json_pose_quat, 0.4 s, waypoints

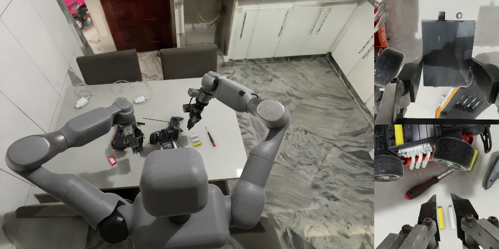R 493 -71 157, -28 40 -88, 95 23 -20, 18. L 409 213 162, 0 1 -100, -24 97 1, 55. Camera -143 -23 1163, 55 -3 -84, -8 -100 -1
{"right": {"position": [0.493, -0.071, 0.157], "rotation": [0.241, -0.615, -0.748, -0.066], "gripper": 0.018}, "left": {"position": [0.409, 0.213, 0.162], "rotation": [0.001, 0.121, -0.993, -0.003], "gripper": 0.055}}

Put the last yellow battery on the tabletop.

{"right": {"position": [0.413, 0.034, 0.145], "rotation": [0.367, -0.624, -0.686, 0.077], "gripper": 0.017}, "left": {"gripper": 0.014}}
